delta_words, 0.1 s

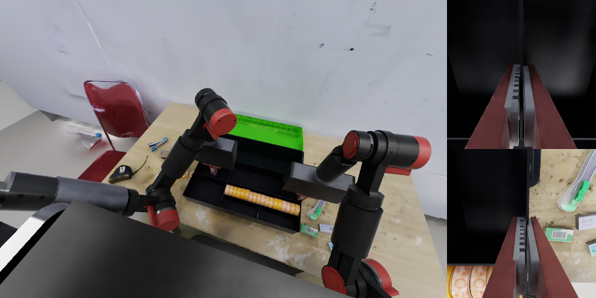R 229 525 231, 4 99 13, 95 0 -31, 2. L -40 536 330, 0 100 0, 95 0 -31, 2. Base. Head 18 52. Camera 660, -1 78 62, 100 1 0

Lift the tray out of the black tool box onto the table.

R left 3 near 11 tipaway 0 close 2 L left 3 near 11 tipaway 0 close 2 B500500500 E500500
